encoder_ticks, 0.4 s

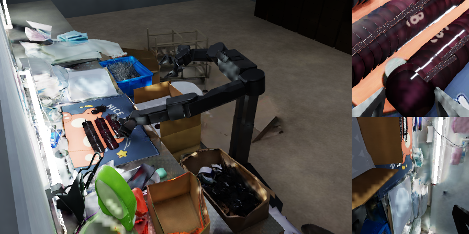R joints -49 62 34 -141 -27 31 80, 374 -238 237, 93 2 -37, 37 -1 93, 99. L joints 79 -1 -101 18 103 -18 -44, 710 25 19, 39 -42 -82, -55 -82 16, 58. Camera 914 1482 1116, -28 -78 -56, -94 34 0
1486,2752,2434,448,1744,2396,2963,99,2946,2038,899,2249,3218,1841,1543,58

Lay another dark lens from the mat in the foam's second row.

1479,2750,2435,447,1736,2397,2970,100,2945,2038,899,2245,3220,1832,1540,52
